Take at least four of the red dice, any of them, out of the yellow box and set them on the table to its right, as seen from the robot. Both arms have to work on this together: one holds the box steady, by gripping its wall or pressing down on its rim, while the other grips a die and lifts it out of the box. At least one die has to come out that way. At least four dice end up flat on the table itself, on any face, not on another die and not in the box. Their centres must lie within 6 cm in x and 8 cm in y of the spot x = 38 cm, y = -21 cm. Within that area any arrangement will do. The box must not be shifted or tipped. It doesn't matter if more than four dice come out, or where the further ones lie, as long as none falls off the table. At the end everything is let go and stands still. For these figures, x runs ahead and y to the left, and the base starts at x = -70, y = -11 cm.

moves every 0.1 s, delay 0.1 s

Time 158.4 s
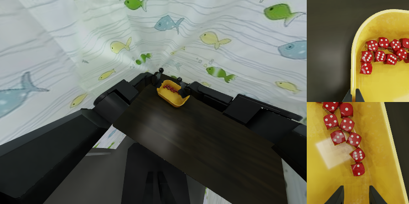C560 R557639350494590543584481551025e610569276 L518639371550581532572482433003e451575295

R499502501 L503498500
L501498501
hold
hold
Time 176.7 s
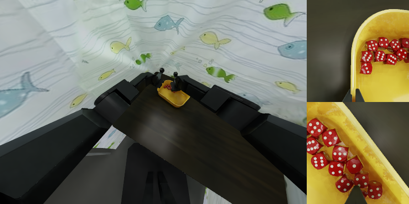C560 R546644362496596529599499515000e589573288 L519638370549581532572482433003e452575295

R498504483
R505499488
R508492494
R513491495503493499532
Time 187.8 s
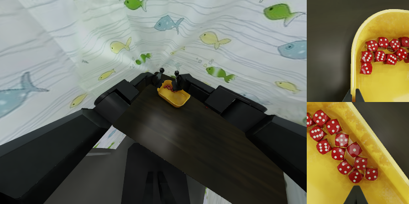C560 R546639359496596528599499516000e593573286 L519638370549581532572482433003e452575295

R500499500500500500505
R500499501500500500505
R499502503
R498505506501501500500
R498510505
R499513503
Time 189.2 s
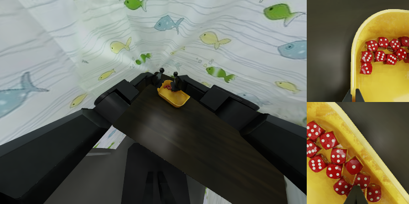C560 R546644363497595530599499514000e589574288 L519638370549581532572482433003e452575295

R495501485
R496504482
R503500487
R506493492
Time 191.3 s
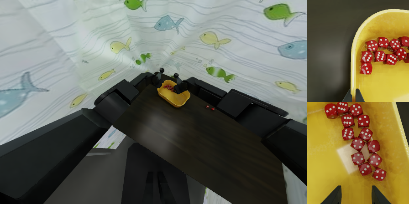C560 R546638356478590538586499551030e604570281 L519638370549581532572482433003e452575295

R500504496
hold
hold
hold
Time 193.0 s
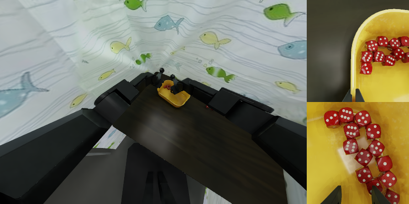C560 R542644359478591536585500552030e597572285 L518639370549581532572482433003e452575295

R501506501
R501504500
R502503500
R502503500
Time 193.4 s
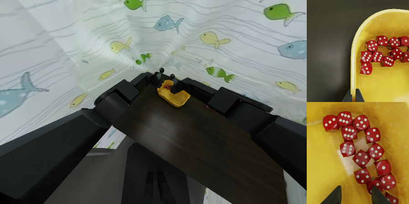C560 R541644360478590537585500552030e596572285 L518639370549581532572482433003e452575295

R502503500
R502503500
R502503500
R502503500
R502503499
R502503499
R502503499
R502503499
R502503499
R503496498500503500490
R504489496501505500490
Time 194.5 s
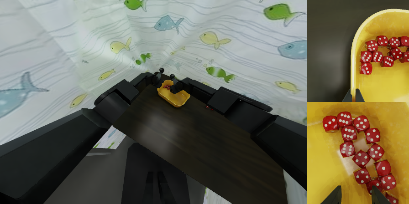C560 R541644361479590537586499551028e596572285 L518639371549581532573482433003e452575295

R508482491503512502495
R512476488506517504500
R520480489508520504500
R522484491508521504500
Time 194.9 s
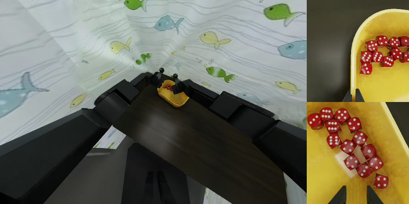C560 R546641358488589544595498531020e599575280 L518639371549581532573482433003e452575295

R515489492507519504500
R511489494507517503500
R501494501505509503500
R490500506503501503500
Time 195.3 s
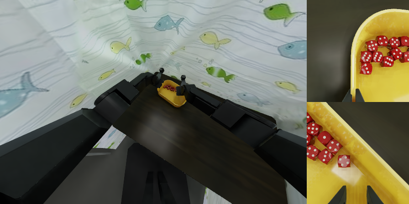C560 R555640355501585553600497504020e600580273 L518639371549581532573482433003e452575295

R487501508501499503500
R492502507
R500498506
R500496503
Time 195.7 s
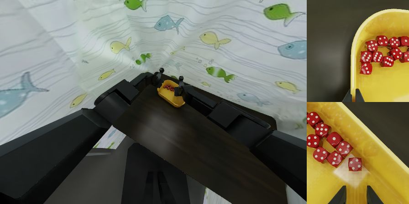C560 R552643356499584553600498505020e598582273 L518639371549581532573482433003e452575295

R497494503
R497493503
R497493503
R497493503
R497494503
R498496502
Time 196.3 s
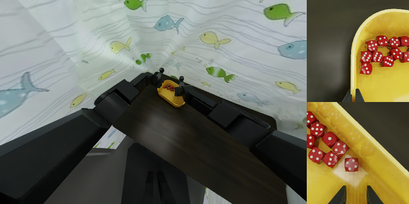C560 R552643356499585553600498504020e598582273 L518639371549581532573482433003e452575295

R498497501
R498497501
R497497500
R498498500
hold
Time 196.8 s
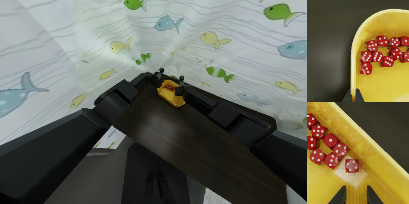C560 R552643356499584554600499504020e598582273 L518639371549581532573482433003e452575295

hold
hold
R498499505
R495499509
R496502511
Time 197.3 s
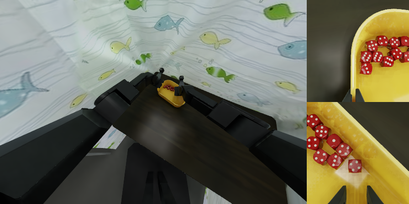C560 R551642356498584554600500505020e598582274 L518639371549581532573482433003e452575295

R502506510
R508508505499502498500
R510508504499503498500
R506507506
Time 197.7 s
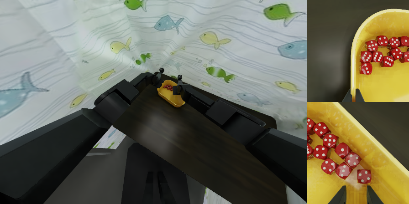C560 R549643359497584554600500505020e595582276 L518639371549581532573482433003e452575295

R504508507
R504506506
R506505505
R507507504
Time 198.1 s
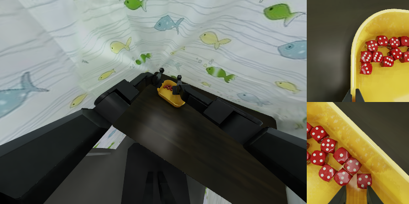C560 R548645360497584554600500505020e593582276 L518639371549581532573482433003e452575295

R507507503499501499488
R508507501499501499488
R508507499498502498494
R507506498
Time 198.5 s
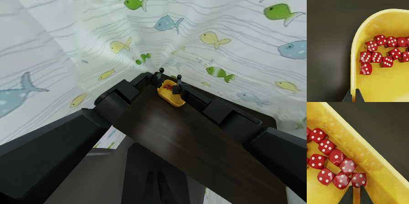C560 R548645362497583555600501505007e593582277 L518639371549581532573482434003e452575295

R506506499
R507506499
R507505499
R507505499
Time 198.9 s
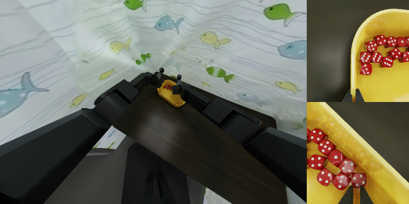C560 R548645362497583555600501504007e593582277 L518639371549581532573482434003e452575295

R506505499
R506505499
R506505499
R506505499
R506505498
R506505498
R506505499
R506504499
R507505498
R506505498
R506505499
R506496498497498498500
R506489497495496497500
R505479500492491495500
R508468504491488494500
R511463514493489495500
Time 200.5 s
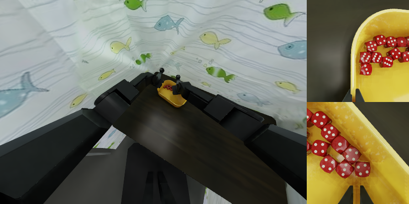C560 R549644359497591542599498513007e594579280 L518639370549581532572482433003e452575295

R509470513493489496500
R505491508496494496500
R505507505
R502511501
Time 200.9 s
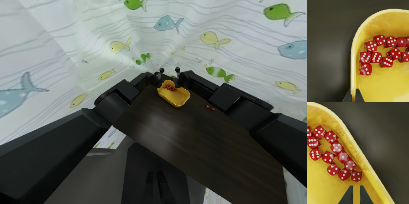C560 R549634364495594535597496525007e596570287 L518639370549581532572482433003e452575295

R495508499
R492503499
R495502499
R499501499
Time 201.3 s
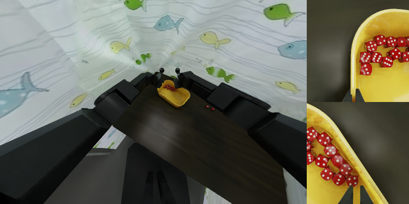C560 R550636365497594535597494523007e595570288 L518639370549581532572482433003e452575295

R498500499
R498500498
R497500499
R497500499
R498499499
R498499499
hold
R496505500500499500493
R493509501500499501493
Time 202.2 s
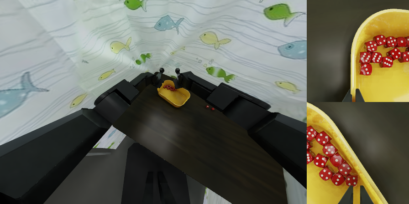C560 R550637365498594534597494524007e595570288 L518639370549581532572482433003e452575295

R494512502
R500514502
R506514501
R506513500
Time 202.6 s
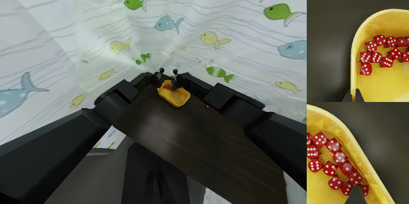C560 R546639366495593536596495526000e592571289 L518639370549581532572482433003e452575295

R505511499
R503511498
R504511497
R505511497
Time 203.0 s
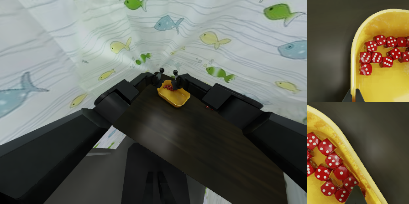C560 R548642367496593536597494525000e590572289 L518639370549581532572482433003e452575295

R505508494
R504506492
R503504488
R505504484
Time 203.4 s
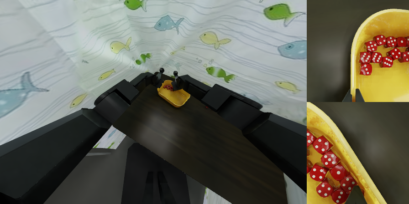C560 R548644366496593536597494525000e591572288 L518639370549581532572482433003e452575295

R506504481
R512504483
R513504486
R512504488
